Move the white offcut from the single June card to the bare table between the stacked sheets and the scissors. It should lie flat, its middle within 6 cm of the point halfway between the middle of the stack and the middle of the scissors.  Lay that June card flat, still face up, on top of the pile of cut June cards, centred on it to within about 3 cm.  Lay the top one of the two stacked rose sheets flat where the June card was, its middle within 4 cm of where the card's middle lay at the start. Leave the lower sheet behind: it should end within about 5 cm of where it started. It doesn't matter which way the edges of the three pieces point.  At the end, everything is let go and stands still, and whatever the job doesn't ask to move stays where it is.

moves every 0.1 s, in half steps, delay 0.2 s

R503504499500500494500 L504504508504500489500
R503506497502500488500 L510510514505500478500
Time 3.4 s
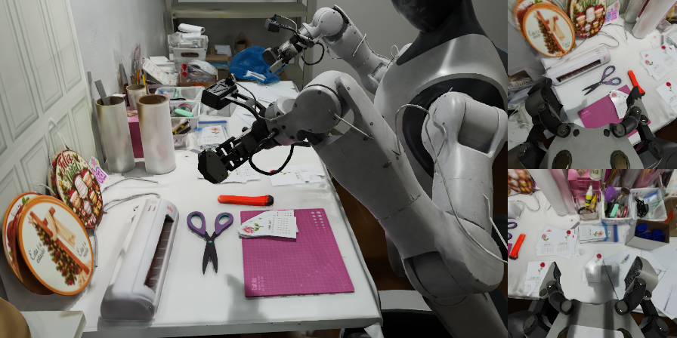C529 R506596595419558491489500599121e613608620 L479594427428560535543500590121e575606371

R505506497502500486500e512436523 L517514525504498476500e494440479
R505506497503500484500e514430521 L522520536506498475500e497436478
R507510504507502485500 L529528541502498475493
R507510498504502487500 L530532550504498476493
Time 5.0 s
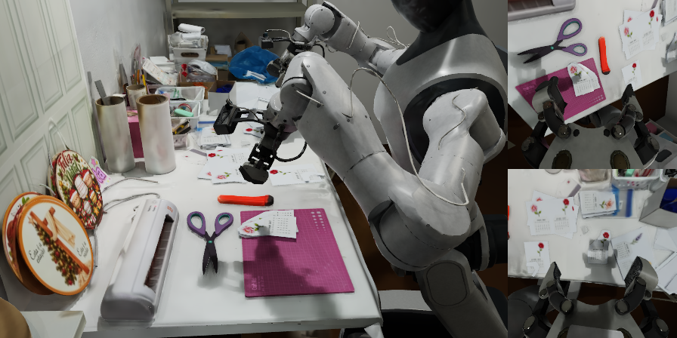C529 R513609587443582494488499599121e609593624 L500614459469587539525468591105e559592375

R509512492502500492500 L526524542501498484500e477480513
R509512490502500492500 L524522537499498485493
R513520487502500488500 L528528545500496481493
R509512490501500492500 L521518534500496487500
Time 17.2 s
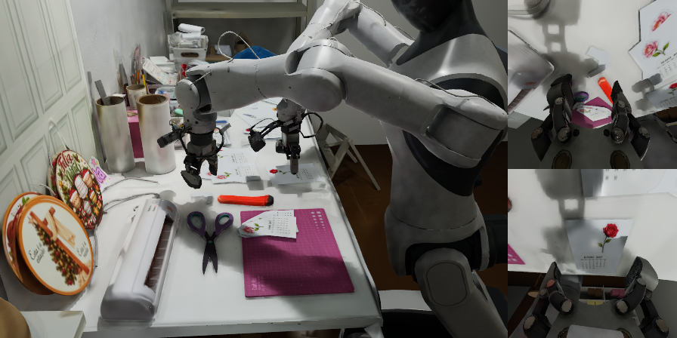C529 R525650522500600501486499599121e562546579 L464643487498600503561499579067e532557447

hold
hold
hold
R497512503
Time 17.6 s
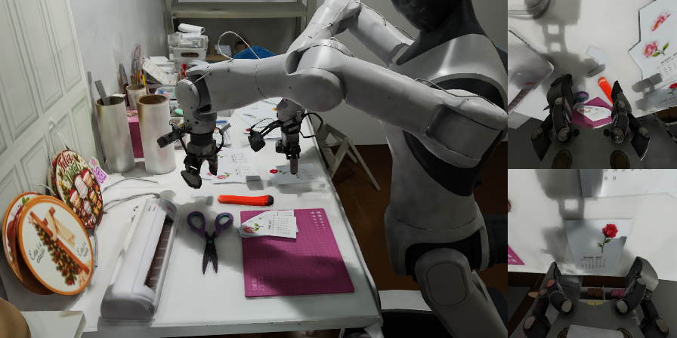C529 R525651523499600501486499599121e561546579 L464643487498600503561499579067e532557447

R496522507
R497528510
R498524508
R498520506
R497514503e497496489
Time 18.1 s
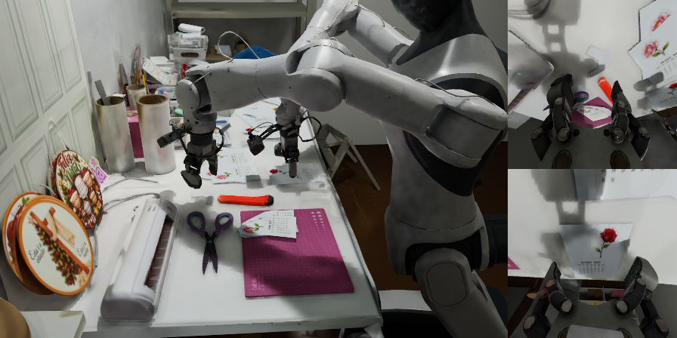C529 R525655524499600501486498599121e560547578 L464643487498600503561499579067e532557447

R499512502e498494487
R497510503
R499512502
R500512500
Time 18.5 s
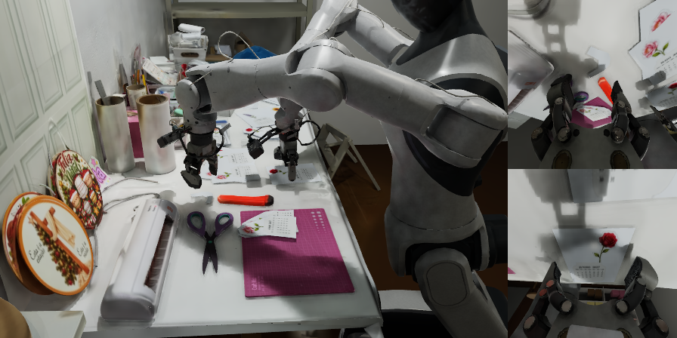C529 R524657524499600501486499599121e560548577 L464643487498600503561499579067e532557447

R500510500501502498487
R500506500500502500487
R500504500500500500485
R502504501501500498491e501490490
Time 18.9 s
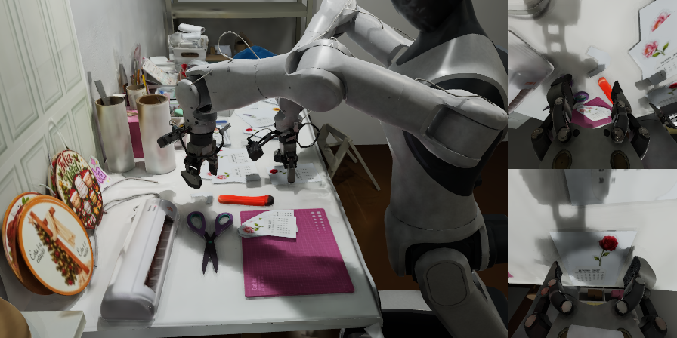C529 R524659524499600501486499599110e559548576 L464643487498600503561499579067e532557447

R504502501501500498495e501490490
hold
hold
hold
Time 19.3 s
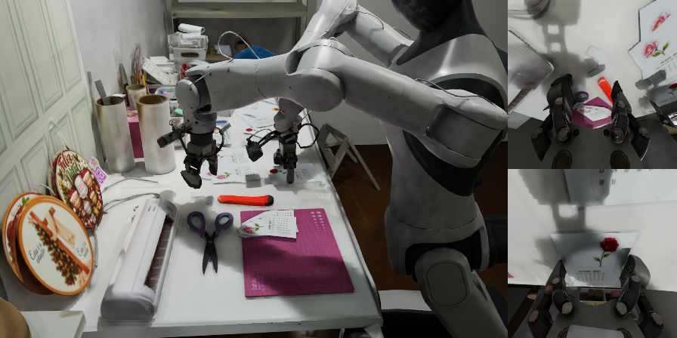C529 R524659524500600501486499599104e559548575 L464643487498600503561499579067e532556446

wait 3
R504498501 L506498502506516502500
R504496501 L512498502511532504500
R518496504500506500500 L517496499513534506496
R530498505498510499500 L521496500513534506500
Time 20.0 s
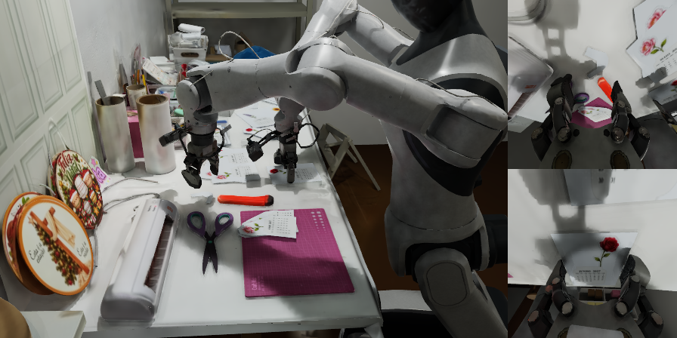C529 R524659524500600502486498599103e560547576 L465643488497600508570497571067e532554444

R544498506498512499500 L525496502511536506494
R554498509498514499500 L523496501510536508500
R558498508498514499500e522480518 L523498499510536509494
R558498508498516499500e522476509 L524498497511534510500e505486451
